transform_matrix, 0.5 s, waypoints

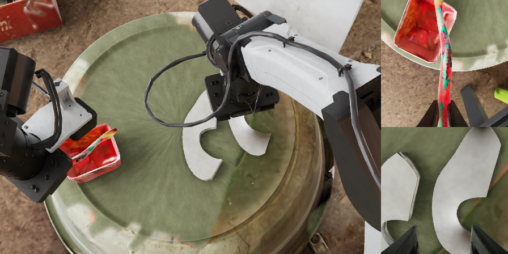R 323 -83 232, 6 2 -100, 17 -99 -1, 45. L 206 194 347, 8 -10 -99, -69 -73 2, 9. Camera 1 -9 1043, 34 1 -94, -7 -100 -4
right matrix: 0.984 0.167 0.057 0.323 0.166 -0.986 0.023 -0.083 0.060 -0.013 -0.998 0.232; gripper: 0.045
left matrix: 0.723 -0.686 0.084 0.206 -0.678 -0.727 -0.103 0.194 0.132 0.018 -0.991 0.347; gripper: 0.009

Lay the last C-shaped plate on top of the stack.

right matrix: 0.987 0.157 0.026 0.318 0.157 -0.988 0.003 -0.083 0.027 0.001 -1.000 0.217; gripper: 0.046
left matrix: 0.853 -0.522 0.002 0.189 -0.522 -0.853 0.003 0.215 0.000 -0.004 -1.000 0.294; gripper: 0.007
